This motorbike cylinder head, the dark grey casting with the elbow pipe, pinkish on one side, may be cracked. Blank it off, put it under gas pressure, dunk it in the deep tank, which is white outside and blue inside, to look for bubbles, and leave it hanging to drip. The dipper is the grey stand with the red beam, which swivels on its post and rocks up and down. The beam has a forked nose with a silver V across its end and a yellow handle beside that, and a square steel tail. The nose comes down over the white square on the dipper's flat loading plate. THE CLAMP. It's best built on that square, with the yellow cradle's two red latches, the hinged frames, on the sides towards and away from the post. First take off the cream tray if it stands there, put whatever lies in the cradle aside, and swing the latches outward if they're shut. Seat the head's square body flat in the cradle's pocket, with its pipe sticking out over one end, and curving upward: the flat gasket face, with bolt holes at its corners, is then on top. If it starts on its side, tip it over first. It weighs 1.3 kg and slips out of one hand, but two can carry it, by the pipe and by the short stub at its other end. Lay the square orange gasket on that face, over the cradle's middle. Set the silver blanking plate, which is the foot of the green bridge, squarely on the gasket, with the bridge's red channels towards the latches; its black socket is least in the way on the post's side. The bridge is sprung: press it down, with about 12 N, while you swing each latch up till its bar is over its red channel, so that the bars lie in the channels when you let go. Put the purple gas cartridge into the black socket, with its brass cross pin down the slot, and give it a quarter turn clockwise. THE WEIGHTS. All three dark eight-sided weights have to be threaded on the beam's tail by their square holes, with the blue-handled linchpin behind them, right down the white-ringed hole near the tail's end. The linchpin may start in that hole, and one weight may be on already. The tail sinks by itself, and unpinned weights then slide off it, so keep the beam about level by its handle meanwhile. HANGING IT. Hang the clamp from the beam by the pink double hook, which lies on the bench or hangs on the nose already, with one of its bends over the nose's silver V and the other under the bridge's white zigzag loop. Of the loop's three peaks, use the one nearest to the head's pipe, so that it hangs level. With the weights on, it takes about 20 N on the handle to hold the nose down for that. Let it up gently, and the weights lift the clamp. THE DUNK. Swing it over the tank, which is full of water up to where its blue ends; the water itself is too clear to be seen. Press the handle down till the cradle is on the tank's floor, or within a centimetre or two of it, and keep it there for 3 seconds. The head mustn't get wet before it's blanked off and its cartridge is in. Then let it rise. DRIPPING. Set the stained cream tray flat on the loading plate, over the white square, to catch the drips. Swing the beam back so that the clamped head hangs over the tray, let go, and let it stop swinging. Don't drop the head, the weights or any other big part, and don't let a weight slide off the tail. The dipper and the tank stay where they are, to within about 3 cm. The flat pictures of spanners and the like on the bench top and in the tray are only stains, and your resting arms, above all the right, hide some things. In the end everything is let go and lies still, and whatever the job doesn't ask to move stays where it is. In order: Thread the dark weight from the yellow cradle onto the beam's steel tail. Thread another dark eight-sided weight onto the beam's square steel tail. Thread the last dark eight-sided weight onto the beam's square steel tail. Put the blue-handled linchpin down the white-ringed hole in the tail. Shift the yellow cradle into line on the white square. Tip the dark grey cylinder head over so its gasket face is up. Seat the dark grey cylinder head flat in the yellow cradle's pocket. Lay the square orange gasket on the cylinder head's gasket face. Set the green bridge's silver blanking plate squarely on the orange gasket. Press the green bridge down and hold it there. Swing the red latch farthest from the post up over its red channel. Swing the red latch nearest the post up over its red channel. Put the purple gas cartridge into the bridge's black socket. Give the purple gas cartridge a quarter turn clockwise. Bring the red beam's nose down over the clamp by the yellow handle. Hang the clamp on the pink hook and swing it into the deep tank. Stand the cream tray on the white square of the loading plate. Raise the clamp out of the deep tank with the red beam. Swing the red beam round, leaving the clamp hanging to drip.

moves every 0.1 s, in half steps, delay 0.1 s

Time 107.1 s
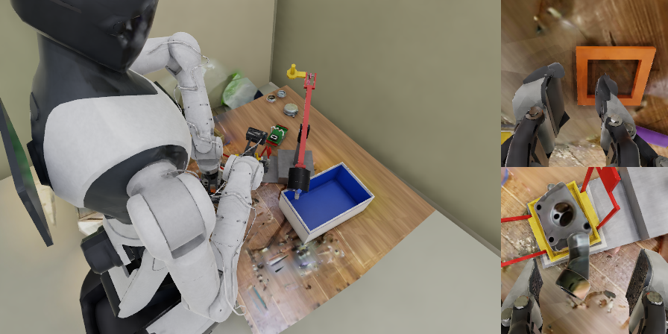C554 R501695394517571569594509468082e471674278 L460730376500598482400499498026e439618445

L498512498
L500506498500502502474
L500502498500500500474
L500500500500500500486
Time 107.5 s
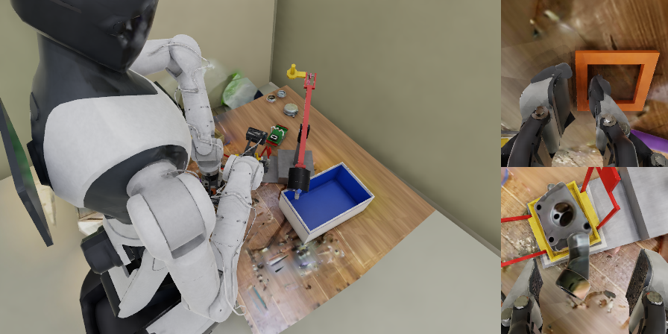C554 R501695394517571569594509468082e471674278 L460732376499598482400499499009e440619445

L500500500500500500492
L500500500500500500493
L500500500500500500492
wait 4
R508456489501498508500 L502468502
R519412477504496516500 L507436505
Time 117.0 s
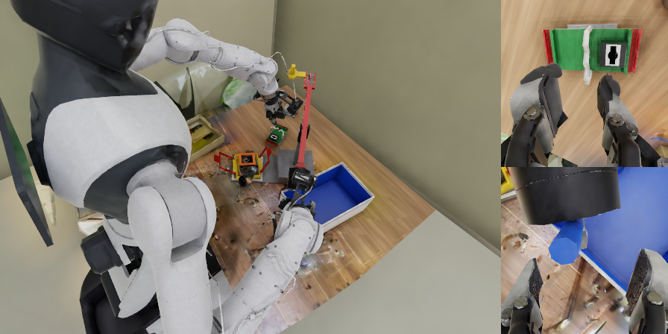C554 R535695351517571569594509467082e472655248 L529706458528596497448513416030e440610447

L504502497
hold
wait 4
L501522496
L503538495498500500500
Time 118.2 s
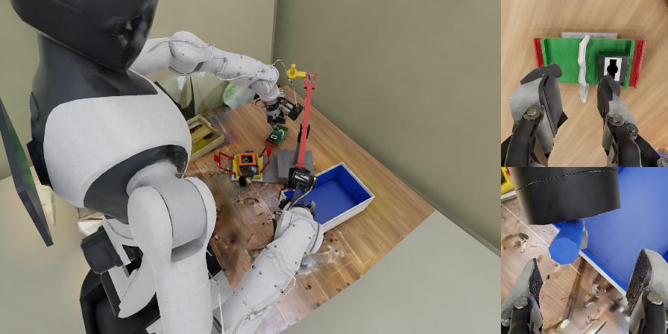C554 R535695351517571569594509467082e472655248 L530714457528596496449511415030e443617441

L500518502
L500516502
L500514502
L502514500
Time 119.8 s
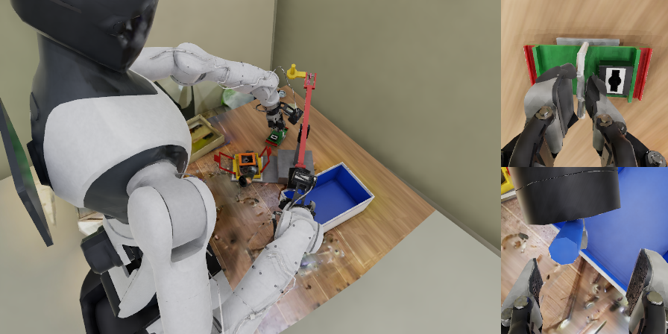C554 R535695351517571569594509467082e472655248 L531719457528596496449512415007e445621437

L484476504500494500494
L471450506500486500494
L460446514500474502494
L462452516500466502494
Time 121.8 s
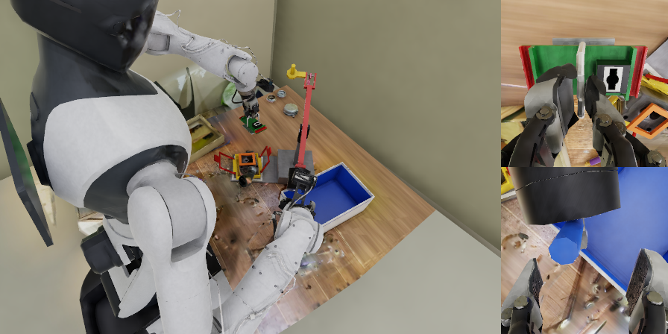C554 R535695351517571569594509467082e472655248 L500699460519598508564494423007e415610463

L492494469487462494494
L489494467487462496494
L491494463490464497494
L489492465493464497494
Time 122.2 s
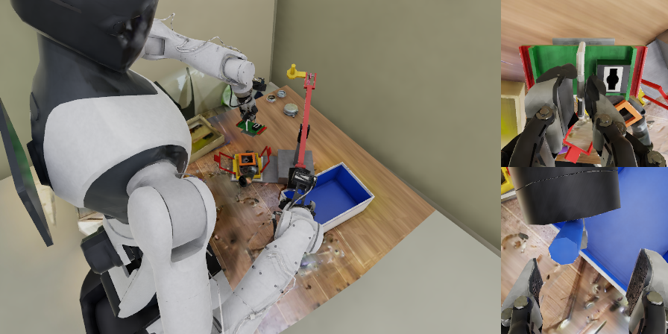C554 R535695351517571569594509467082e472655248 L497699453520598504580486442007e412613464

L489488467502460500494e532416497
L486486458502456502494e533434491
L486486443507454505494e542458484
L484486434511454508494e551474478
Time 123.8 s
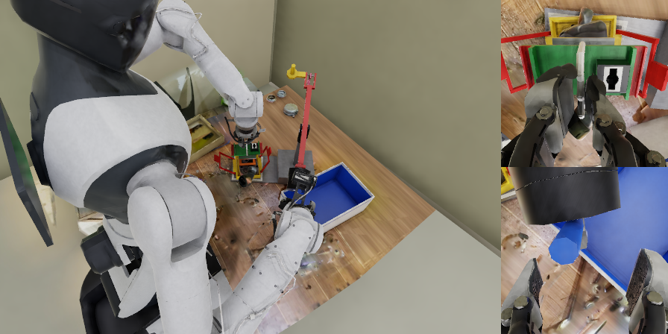C554 R535695351517571569594509467082e472655248 L491696418499597525600500505007e441596447

L505504491
L505504489
L505504489502498500495
L503502493
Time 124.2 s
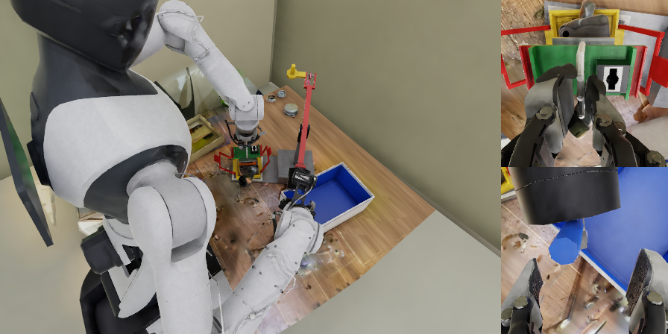C554 R535695351517571569594509467082e472655248 L491697416499597525600500506007e442597445

L504500499
L505498503
L505498503
L504500501
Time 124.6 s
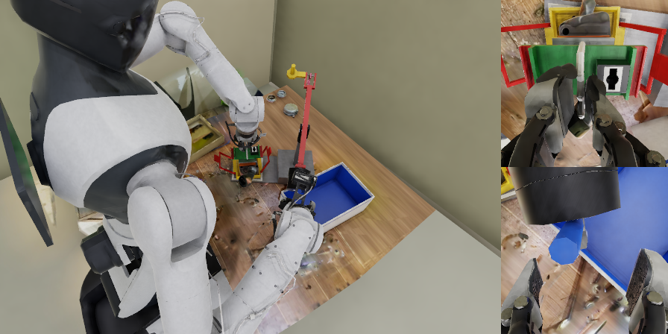C554 R535695351517571569594509467082e472655248 L491697415498597525600500506007e443597445

hold
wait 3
L502506500500500502495
L502512502
L500514502501500504495
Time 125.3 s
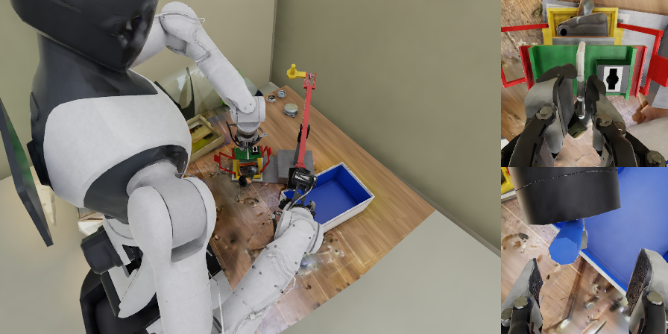C554 R535695351517571569594509467082e472655248 L492698415498597525600500507007e443597444

L500514502501500506495
L500514500
L500514500
L498510500500500500517
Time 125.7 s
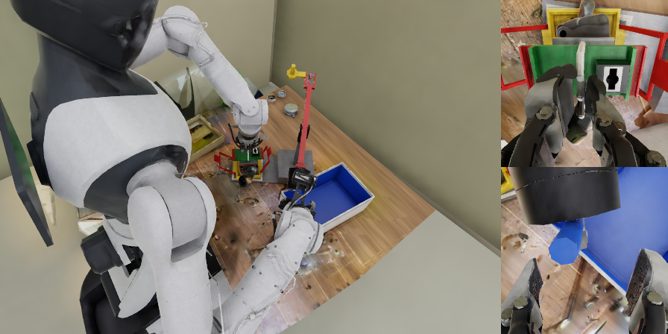C554 R535695351517571569594509467082e472655248 L492701416496596526600503507007e444599443

L498504500500500500517
L500502500500500500514
hold
hold
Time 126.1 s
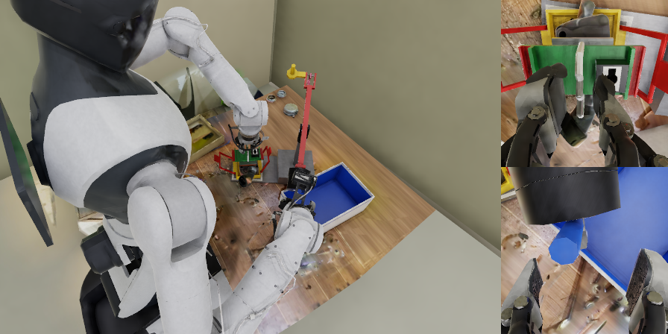C554 R535695351517571569594509467082e473655248 L492701416496596526600503507022e444600443

hold
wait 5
R507460491493490511460 L497466496
R514422484487482522460 L497434494500502498500
R534404483488482516460 L491432495498510488500
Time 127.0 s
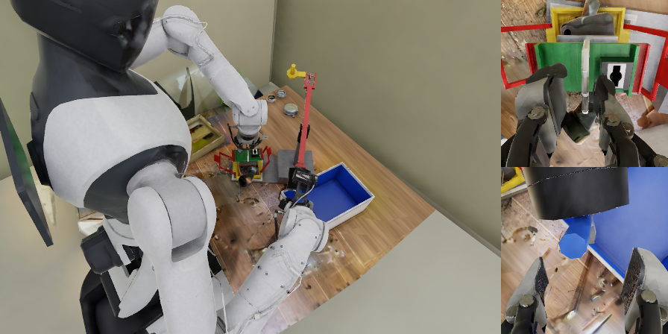C554 R533692350507574567595516472062e478653247 L491698415495597526600503507022e443598444

R530416486490484516471 L477450497497516482500
R525430488492488513483e587414488 L467466495496516484500
R518430497492488511493e585396486 L469476494494518485478
R508432501488484514500 L467482497493518483478
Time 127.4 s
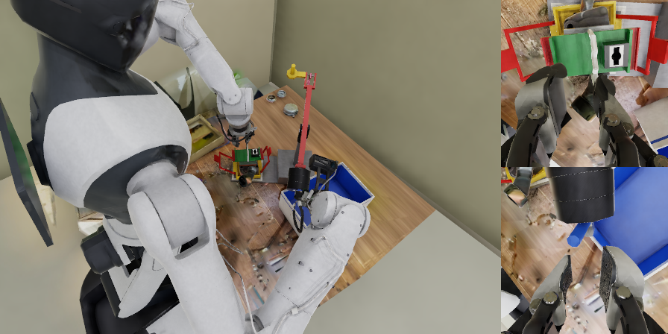C554 R537674347489578561594528482025e498639247 L487689414510597523599491495012e435591451

R507430503490484514500 L463486497496516484488
R497440525495490505500 L463488497496518484500
R480452547500494498500e536478523 L463490495493518483500
R467460555504494497500e530486524 L461490497494516485500
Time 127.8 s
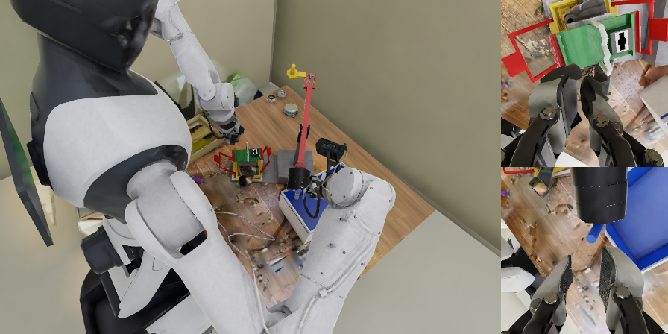C554 R536664350479580556593533487025e508630250 L481687414523596518597480484000e425590458

R466476555505498491500 L461494497496516484500
R460492562506500487500 L463498497496518484500
R451500564508500487500 L461502495494518485500
R451500564508500489500e513508520 L459510496494516485500e427524525
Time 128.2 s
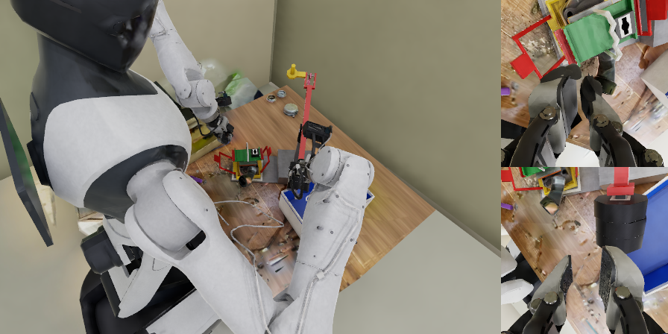C554 R529660361485580558595528488025e512631254 L475686414537592512590467472000e413591464

R452502563508500489500e516508524 L459516496494516485500
R454504563508500487500 L457520494494516487500
R467502539505500491500 L471512498495508495500
R465502539505500493500 L471522498495508495500
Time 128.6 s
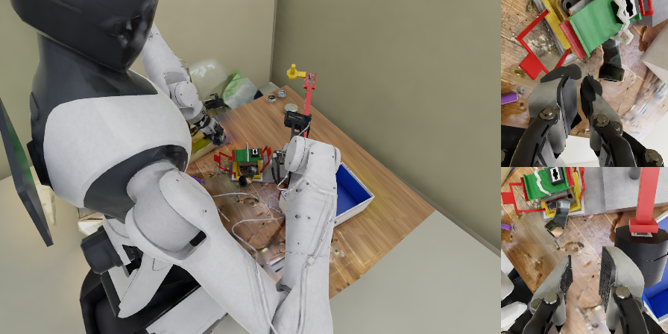C554 R521661373492578562597520487025e514634260 L469688413548588503582456463000e399595467

R465502551507502489500 L471530498496514486500
R449504564510500486500e515528546 L455544496494516487500
R451504564510500486500e513524551 L455548496494516487500
R450506562508500489500 L456552500494514487500
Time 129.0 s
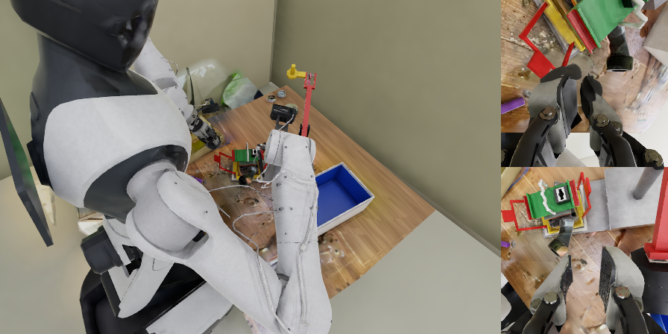C554 R514663385502575566598511485025e516640268 L463695412559581494570445455000e389599468

R451504564508500489500 L458556502494514487500e451528497
R448510562507498489500 L458556502494514487500e457528496
R448518560503496490500 L458556502494514489500
R452522559503496490500 L458556502496514488500
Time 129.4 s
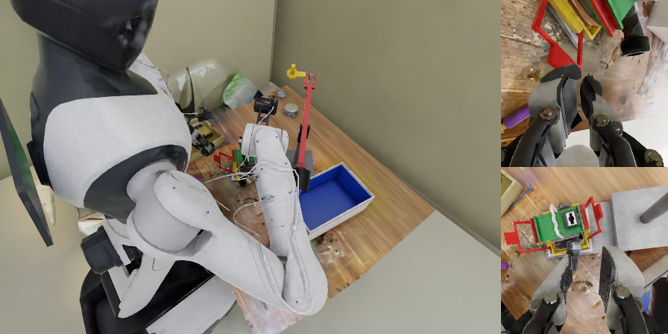C554 R506665397508571569599503485025e517646280 L457705412566573483558436450000e381604468

R457534555501494492500 L460556502496516486500
R461544550497492494500 L458556502496516486500
R466548547495490495500e503506552 L458556502496516486500
R471554540492488497500e502502544 L474536502497508492500e495524497
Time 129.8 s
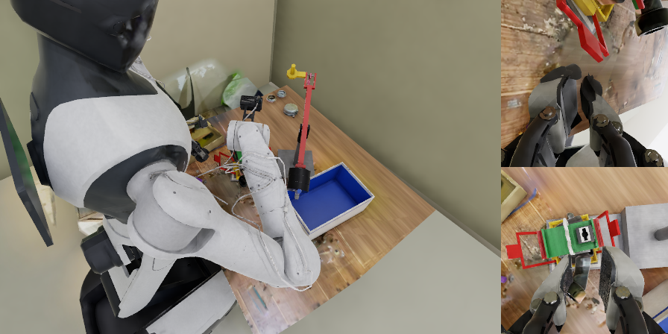C554 R498673407509572569599498489025e517650291 L450714411572564472543428446000e381608467

R480562533488486500500 L488518504e492512497
R484562529490486499500
R491540520494492499500
R493534511494492501500
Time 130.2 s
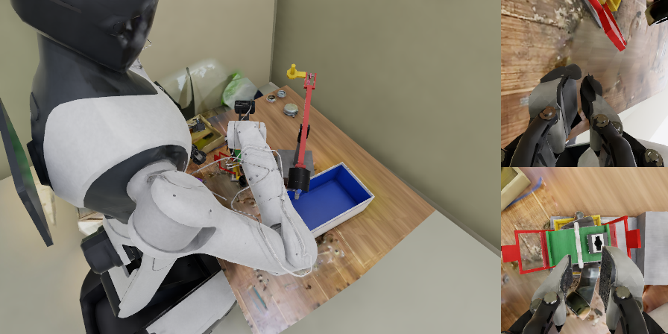C554 R495684412504576564600497498025e517652298 L448717411572563471542427446000e380611467

R495532511492490501500
R497534508492492501500
R497526507494494501500
R497522507496496501500
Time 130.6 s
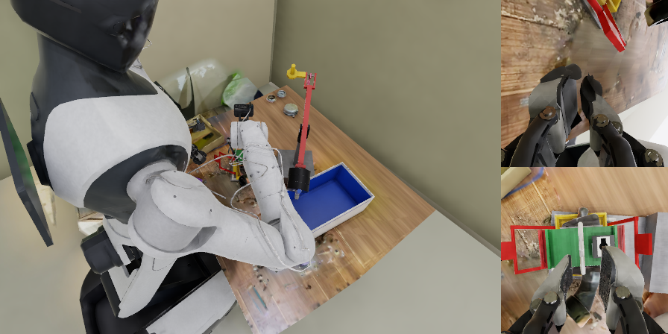C554 R494690414500579561600498503025e516652300 L448717412572563471542427446000e380611467

R497516507498496500500
R497514505498496500500
R497512505498496502500
R497512505498496502500
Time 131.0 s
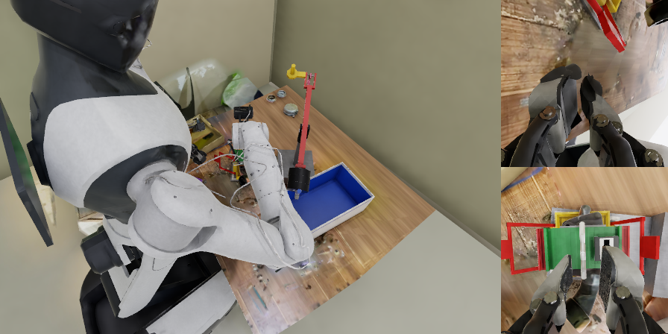C554 R493693414497581559600499506025e516652302 L448717412572563471542427446000e380611467

R499512504496496501500
R499510504
R498504502
hold
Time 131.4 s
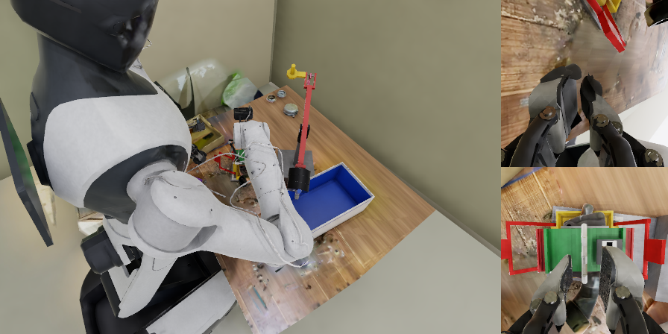C554 R493695415496582558600499508025e515653303 L448717412572563471542427446000e380611467

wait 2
R499516506
R497534510
R495542509
R495538505
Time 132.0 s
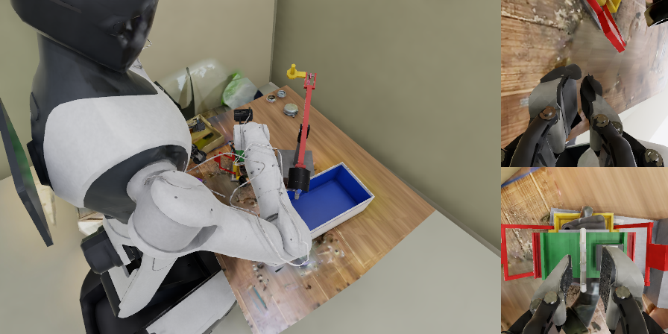C554 R493699416496581558600499508025e515653303 L448717412572563471542427446000e380611467

R497530505
R496518503
R496506501502500502475
R498500502502500502475
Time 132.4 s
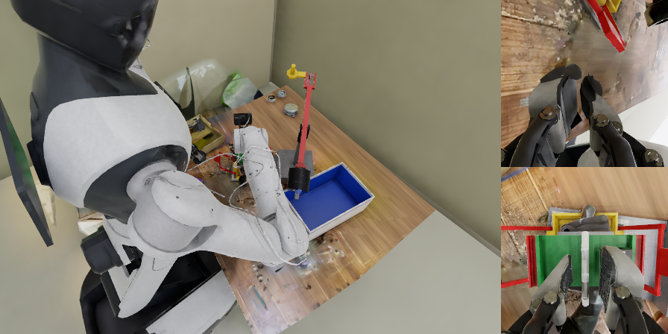C554 R492704417496581558600499508014e513655304 L448717412572563471542427446000e380611467

R500502500500500500486
R500500500500500500494
R500500500500500500494
R500500500500500500494
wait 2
R502506498
R501512496
R501516494
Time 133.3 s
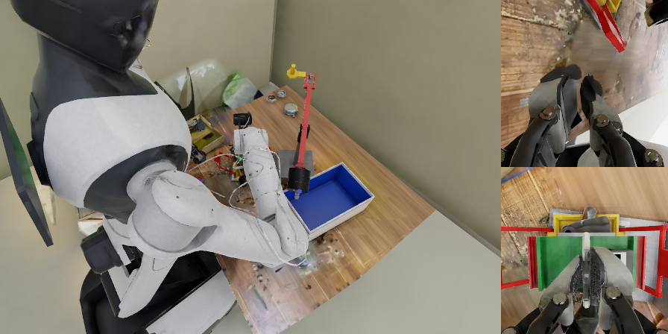C554 R492704417496581559600499508006e513655303 L448717412572563471542427446000e380611467

R501520492
R501524490
R501526490
R501524490
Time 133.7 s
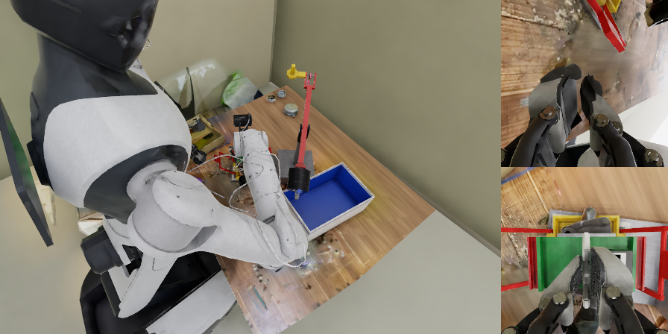C554 R492705417496580560600499508006e513656302 L448717412572563471542427446000e380611467

R501520490
R501516490
R501516490
R501516490
R501516490
R501516490
R501516490
R501516490
R500520488
R502522486
R502522486
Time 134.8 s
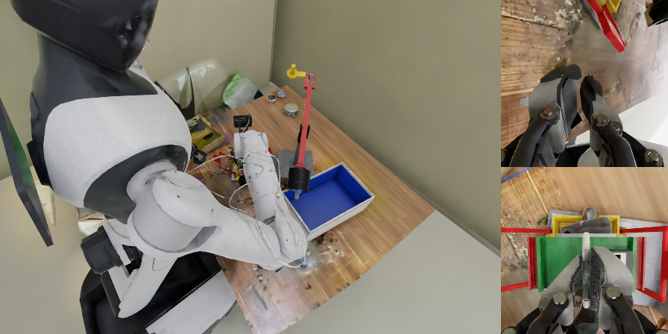C554 R492706417496580560600499508006e513656302 L448717412572563471542427446000e380611467

R502520488
R502520488
R500520488
R500520488
R502520488
R502518488
R500518488
R502522486
R502526486
R502524486
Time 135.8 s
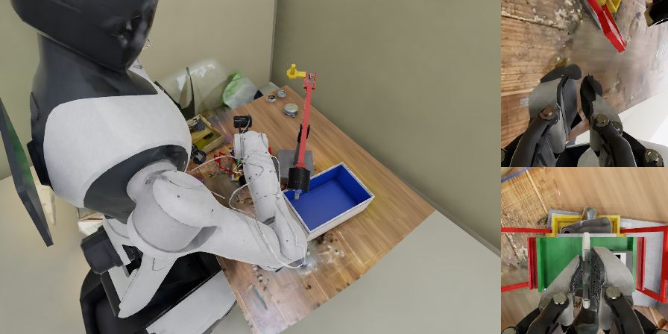C554 R492706417496579561600499509006e512656302 L448717412572563471542427446000e380611467

R502524486494502501494
R502524486494502501494
R502524486494502501494
R502524486494502501494
R502524486494502501494
R502524486494500501494
R502524486494500501494
R502524486494502501494
R502524484492502501494
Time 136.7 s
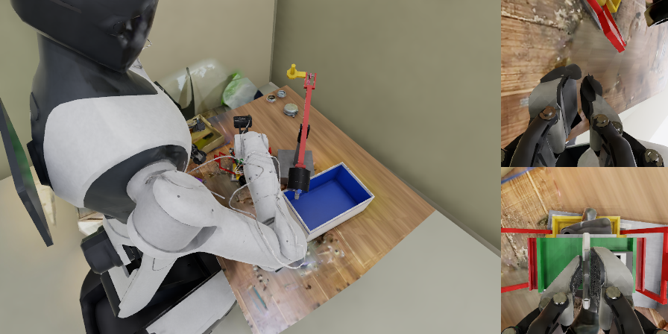C554 R492706418495579561600499509006e512656302 L448717412572563471542427446000e381611467

R502524484492502501494
R502524486494502499494 L522510501
R502524486494502499494 L547522501500502502500
R502524484492502501494 L554510498
R502524484492500501494 L548492499
